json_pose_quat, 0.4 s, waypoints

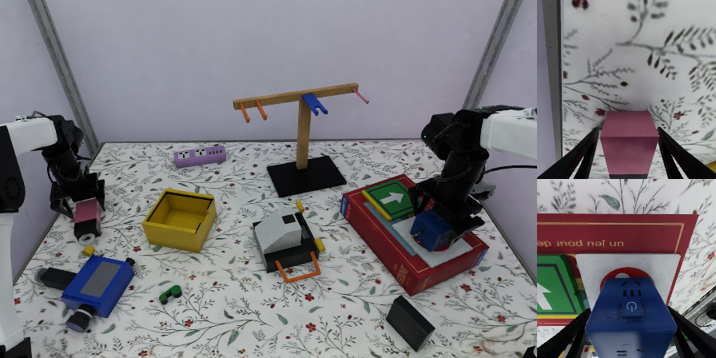R 312 -330 107, 0 2 -100, -90 -44 -1, 88. L 442 482 19, -1 -1 -100, 36 -93 1, 74. Camera -166 0 647, 76 2 -65, 1 -100 -1
{"right": {"position": [0.312, -0.330, 0.107], "rotation": [0.008, -0.849, 0.528, 0.006], "gripper": 0.088}, "left": {"position": [0.442, 0.482, 0.019], "rotation": [0.005, 0.983, 0.185, -0.004], "gripper": 0.074}}

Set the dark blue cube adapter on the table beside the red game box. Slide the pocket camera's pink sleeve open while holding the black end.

{"right": {"gripper": 0.044}, "left": {"gripper": 0.035}}
